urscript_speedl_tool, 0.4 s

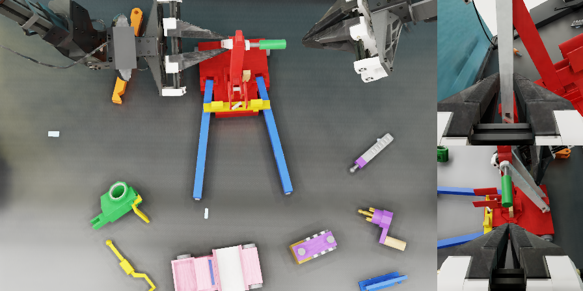R 119 626 329, -86 51 -6, -3 6 100, 0. L -5 693 358, 100 -8 -1, 3 47 -88, 12. Camera 780, -1 96 27, 100 1 0

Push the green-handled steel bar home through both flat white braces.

speedl(in_tool([0.016, 0.001, 0.022, -0.03, 0.01, -0.08]), a=5) # right
rq_move(255) # right
speedl(in_tool([0.000, 0.000, 0.000, 0.00, 0.00, 0.00]), a=5) # left
rq_move(255) # left
